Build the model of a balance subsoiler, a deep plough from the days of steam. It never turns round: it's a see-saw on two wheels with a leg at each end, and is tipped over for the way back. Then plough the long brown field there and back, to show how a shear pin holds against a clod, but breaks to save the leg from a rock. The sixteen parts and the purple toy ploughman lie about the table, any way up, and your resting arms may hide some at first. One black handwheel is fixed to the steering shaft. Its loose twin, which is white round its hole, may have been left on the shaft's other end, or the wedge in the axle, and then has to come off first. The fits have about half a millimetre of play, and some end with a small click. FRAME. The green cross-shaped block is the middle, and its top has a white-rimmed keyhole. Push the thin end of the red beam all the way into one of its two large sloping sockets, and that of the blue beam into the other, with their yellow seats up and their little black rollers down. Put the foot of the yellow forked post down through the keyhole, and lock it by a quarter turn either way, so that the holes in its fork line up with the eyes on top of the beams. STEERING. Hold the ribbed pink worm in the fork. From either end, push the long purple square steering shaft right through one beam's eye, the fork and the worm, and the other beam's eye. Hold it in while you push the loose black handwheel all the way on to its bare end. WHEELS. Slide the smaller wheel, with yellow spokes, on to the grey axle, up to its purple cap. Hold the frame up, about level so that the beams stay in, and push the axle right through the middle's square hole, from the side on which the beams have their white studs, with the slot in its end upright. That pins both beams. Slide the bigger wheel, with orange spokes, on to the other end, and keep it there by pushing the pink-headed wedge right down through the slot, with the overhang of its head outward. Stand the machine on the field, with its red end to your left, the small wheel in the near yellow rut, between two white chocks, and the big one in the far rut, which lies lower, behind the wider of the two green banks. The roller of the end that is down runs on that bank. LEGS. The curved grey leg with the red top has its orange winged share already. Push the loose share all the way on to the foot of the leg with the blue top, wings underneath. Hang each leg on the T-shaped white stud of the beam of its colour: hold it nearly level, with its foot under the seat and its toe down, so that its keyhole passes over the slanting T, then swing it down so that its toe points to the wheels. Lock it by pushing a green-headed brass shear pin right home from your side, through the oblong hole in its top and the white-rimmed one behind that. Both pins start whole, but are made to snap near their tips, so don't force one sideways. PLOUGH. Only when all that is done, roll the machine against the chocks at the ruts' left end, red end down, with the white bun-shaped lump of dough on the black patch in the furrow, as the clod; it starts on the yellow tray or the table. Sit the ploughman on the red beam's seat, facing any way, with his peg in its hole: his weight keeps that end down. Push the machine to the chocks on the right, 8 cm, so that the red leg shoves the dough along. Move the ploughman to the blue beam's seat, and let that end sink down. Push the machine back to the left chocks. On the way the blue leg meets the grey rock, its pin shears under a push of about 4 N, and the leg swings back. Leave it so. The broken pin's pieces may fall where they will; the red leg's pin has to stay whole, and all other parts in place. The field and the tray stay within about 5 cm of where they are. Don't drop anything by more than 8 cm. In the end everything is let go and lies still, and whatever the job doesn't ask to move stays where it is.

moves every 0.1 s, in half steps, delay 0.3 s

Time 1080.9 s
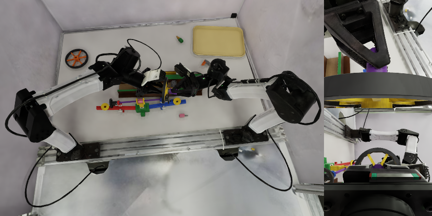C569 R506665328406499466501400500021 L499666332583554487484501401026

L515486494501506496490
L516490498502502498490
L514490498
L514490498
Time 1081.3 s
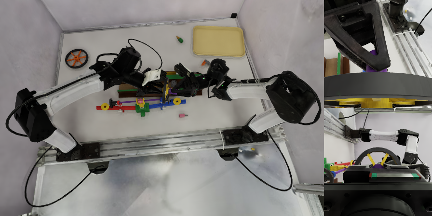C569 R506665328406499466501400500021 L500666332583554487484501401026

L508494501
L504496503500500500490
L504496503
L504496503
L504496503
L504496503
L504496503
L504496503
L504496503
L504496501
L502496500
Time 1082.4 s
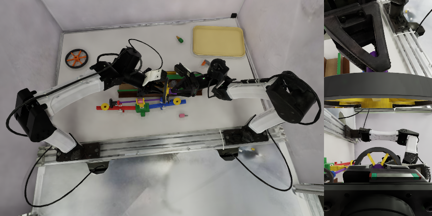C569 R506665328406499466501400500021 L500666332583554487484501401026

L502496502
L502496500
L502496500
L502496500
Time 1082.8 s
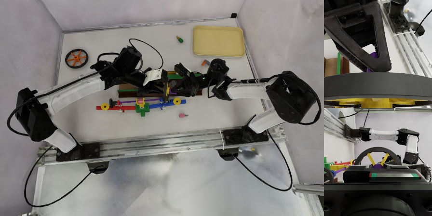C569 R506665328406499466501400500021 L501666332583555487484500401026

L502496502
L502496500
L502496500
L502496502
L502496502
L502496502
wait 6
R499490506504502501490 L499496494500502498519
R497480510507504505490 L496496486497504496519
R499490506504502501490 L497498494500502498518
R502506498498500498490 L494508497497500504500
R503508496 L477490495498502502500
R504508497 L465468493502506498500
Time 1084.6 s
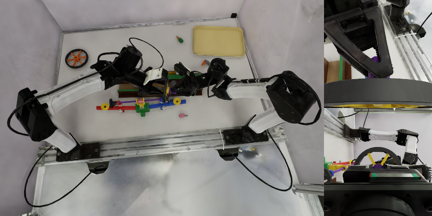C569 R506664328406499466501400499020 L502664333584553488484502401043

R504510497 L440442504497496504500
R504512497 L418418509491488511500
R504514497495500495490 L382410520478458529500
R504514497493500495490 L353420518466434545500
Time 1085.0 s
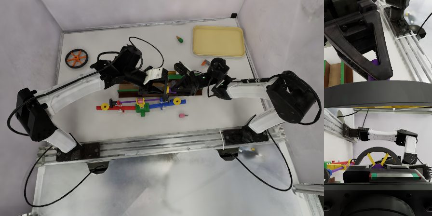C569 R506663328406498466503400498020 L501662333584553487482505402044

R504514497493500495490 L317486508450408565500
R504514497493500495490 L295546503438388577500
R502514498493500495490 L273590496436378581500
R502514498493500495490 L265600493440372579500
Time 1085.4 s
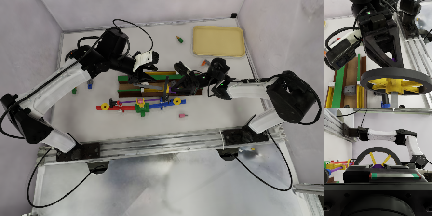C569 R506663328406498466503400497020 L491646339582557501499502400044

R502514498493500495490 L292610487454388567500
R502512498496500497490 L320620484467406553500
R502508500 L373616473475438540500
R500504500 L413600469482462529500
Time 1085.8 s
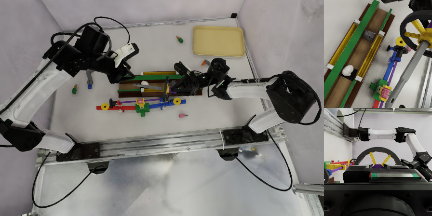C569 R506663328406498466503400498020 L466651343556580522550489414044

R522506499496510497490 L458574473490494517500
R544512498493520495490 L484562474496518513500
R571508488493530495490 L510560466503552508500
R581490487500536500490 L528562456507582505500
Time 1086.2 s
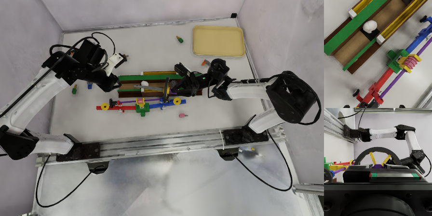C569 R506664328406499466501400500020 L451665341535590526573491432044

R577484490503538504490 L545570444507604505500
R572488492502536502490 L552572439508616503500
R548492496502528502490 L542576452505596505500
R532492500502520500490 L527578460503576508500
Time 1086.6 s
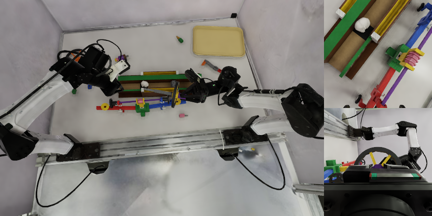C569 R517666323403500476499400503020 L454672339538590522557496418044

R513496504500512500490 L510570470499546506500
R504504512498510498490 L502564473495528507500
R500508512497508496490 L494552473493514505500
R500506512500506498490 L488540473491508505500
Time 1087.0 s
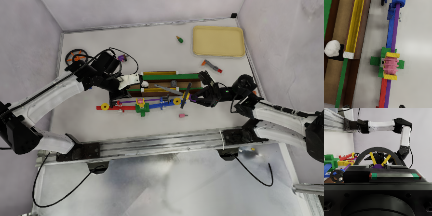C569 R525662320401498487503400499020 L463680336544589510516503401044

R499502510 L482532472489504508500
R499498510 L478528471487502508500
R499498510 L478528471485502508500
R499498508 L478528469485502508500
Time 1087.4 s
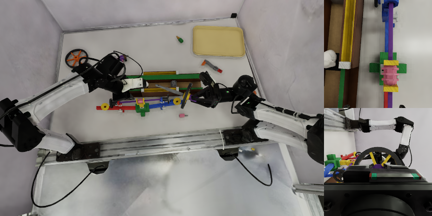C569 R525663320401499489501400501021 L466683336545589509508506401044

R501496504 L478526471487502508500
R500492502 L479520477489500508500
R500492502 L484510484493500505500
R500492500 L491500493
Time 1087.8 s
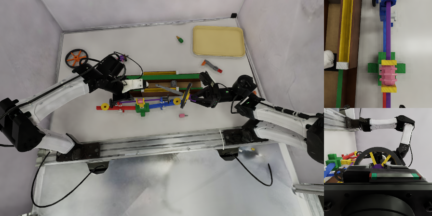C569 R525664321401500489500400502021 L465685335545589507507504400044

R500494500 L496498497
R500496500 L498496498
L500496500
L500496502
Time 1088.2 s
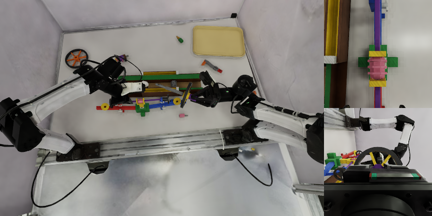C569 R525664321401499490501400501021 L463687332542591503507500400044

L500496502
L500496502
L500496502
L500496502
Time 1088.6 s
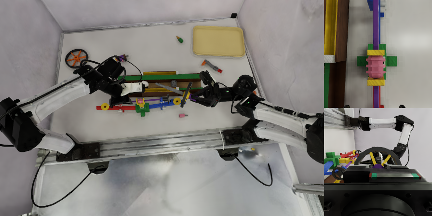C569 R525663321401499490501400499021 L463687332542591502507500400044

L500496502
hold
hold
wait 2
L501512506500496502500
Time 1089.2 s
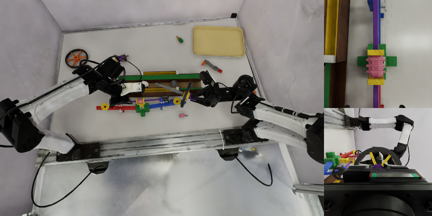C569 R525663321401499490501400499021 L463687332542591503507500400044

L500524512503492504500
L504530512503492504500
L508532515503492504500
L513532518502494502500
L517536518502494502500
L518542514503496504500
L518542512501496504500
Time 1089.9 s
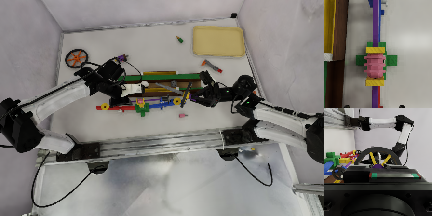C569 R525663321401499490501400499021 L463690332542591503508500400044

L516532512503496504500
L514528514503494504500
L514530512503494504500
L512528511501496504500
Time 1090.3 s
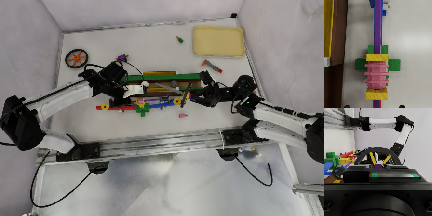C569 R525663321401499490501400499021 L464693332542591504508500400044

L507526509501496506500
L506522511501496506500
L509518505500500502500
L512518500498502500500
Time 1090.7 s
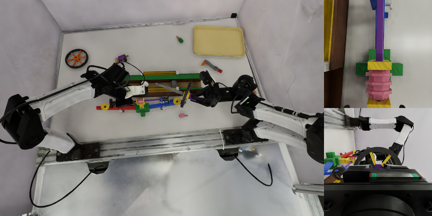C569 R525663321401499490501400499021 L466695333543590504508501400044

L510518499498502500460
L510516499498502502460
L510516499498502502471
L508516501498502502490
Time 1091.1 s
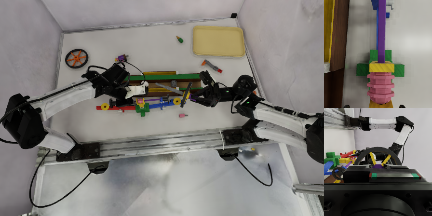C569 R525663321401499490501400499021 L466696333543590505509501400037

L506514503498500502492
L506514501498500502495
L506512501498500502495
L504512501498500502495
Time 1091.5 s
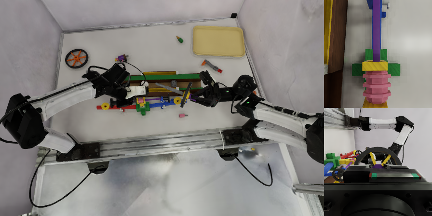C569 R525663321401499490501400499021 L466696333543590504508501400006

L504512501
L504512499
L504512499
L504512499
L504512499
L504512499
L504512499
L504512499
L504512499498502502515
L504512499498502502515
L504512499498502502514
L504502499
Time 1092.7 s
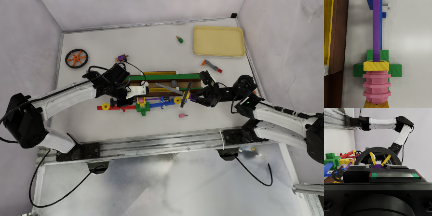C569 R525663321401499490501400499021 L467696333543590504508501400006

L502496502
L502494502
L502494502502500500515
L502496502502500500515
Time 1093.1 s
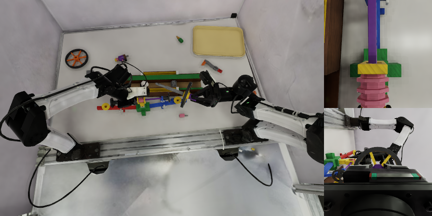C569 R525663321401499490501400499021 L467698332542591503507499400020

L503496504502500500510
L499496504
L499496504
L499496504
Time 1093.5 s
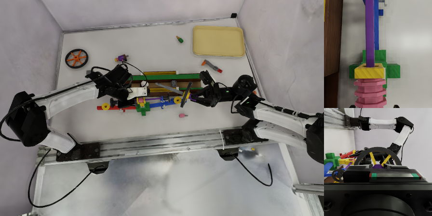C569 R525663321401499490501400499021 L467698332542591503507500400034

L506488513504496499500
L513478524508494497500
L511484521506496497500
L510492511502498500500
L502508500
L499514494494498503500
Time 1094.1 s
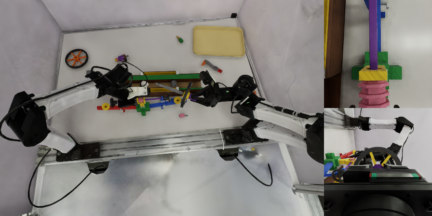C569 R525663321401499490501400499021 L468697333543590504507501400034

L499514494494498503500
L499514494
L499512494
L499510494
L499510494
L499506496
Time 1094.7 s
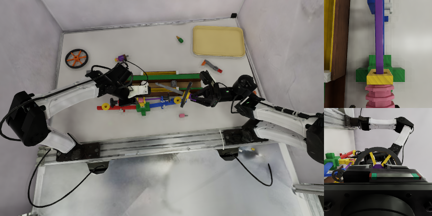C569 R525663321401499490501400499021 L469697334543590505507502400034

L499504496
L500504498
L500502498
hold
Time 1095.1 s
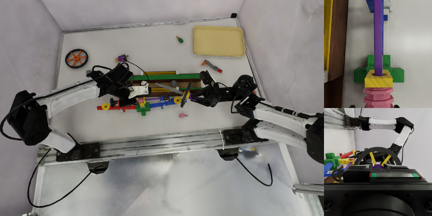C569 R525663321401499490501400499021 L469697334543590504508501400034

hold
hold
L500500498500502500466
L500500498500502500466
L500500498500502500481
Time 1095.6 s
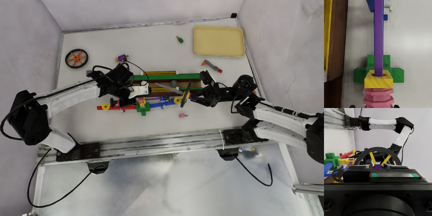C569 R525663321401499490501400499021 L469698334542591504508500400034

L498500498500502500483
L498500498500502500483
L498500498500500500483
hold
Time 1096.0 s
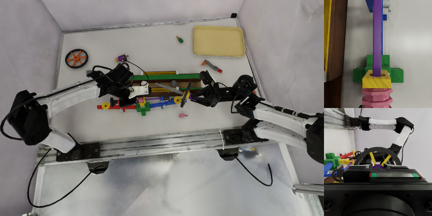C569 R525663321401499490501400499021 L469698334542590503508500400018

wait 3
R498494498502498502490 L492480501500498502490
R497490496504494503490 L485460506500496502490
R498496498502498502490 L483434506500492502490
R502502500500500500490 L483410506500490502490
L483392520506476497490
L483380537509460495490
L476384548511444492490
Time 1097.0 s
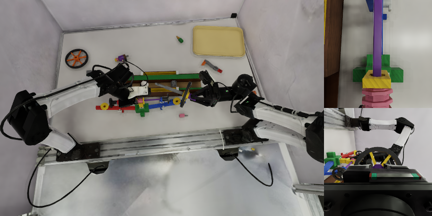C569 R525664322401499489501400500021 L467697332540592501508497400018

L473390554511434494490
L471404558510430497490
L470412559508426499490
R502504498 L469408567510424497490
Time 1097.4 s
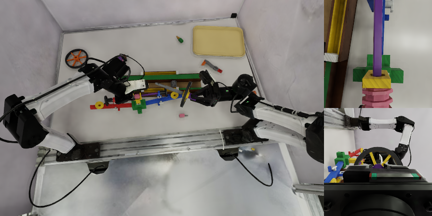C569 R525663322401499490501400500021 L465686334538592505522497402018

R502506498 L467404567512422496490
R502506498 L466402565512422496490
R500506500 L466404561512422496490
R479508507500500500490 L464408561512422496490
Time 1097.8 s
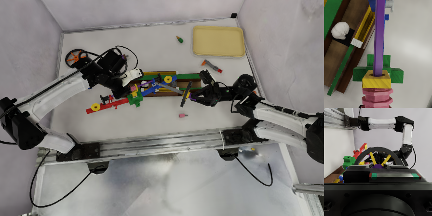C569 R525663322401498490502400499021 L461678339532593515549497413018

R456508516503500504490 L462416560510422499490
R431526525 L461424556510428499490
R414536534505502505490 L461426552510432499490
R415530540509504509490 L477440541514452496490
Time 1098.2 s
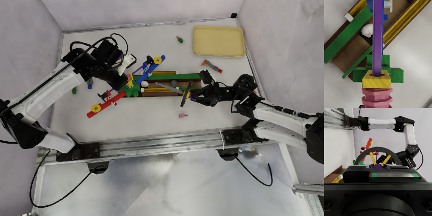C569 R525663322401498490502400499021 L458668345526593526573498432018

R421518543514506514490 L494450533515468494490
R429488540519506518490 L500462528515482494490
R434472535517504518490 L501464526516486496490
R454456520517502518490 L499464526516490496490
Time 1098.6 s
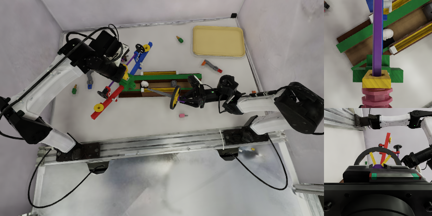C569 R513679327401506489493401508021 L455661349518593531588499453018

R469456512514502516490 L499464526516490496490
R482470504510500513490 L499462526516492496490
R486478500507500509490 L499462526516492496490
R486480498507498507490 L501466524516492496490
